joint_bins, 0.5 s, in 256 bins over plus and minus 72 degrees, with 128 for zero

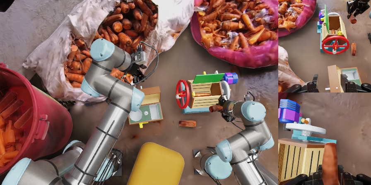R joints -66 -49 -134 -76 86 -77, 302 -329 227, 21 1 -98, -96 -19 -21, 32. L joints 61 -99 98 -106 -115 -127, 442 75 397, 3 -50 -86, -100 -7 0, 48. Camera 136 112 1256, 24 -1 -97, -2 -100 1

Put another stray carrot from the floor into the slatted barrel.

128 112 128 149 126 135 0 128 128 128 128 128 128 140
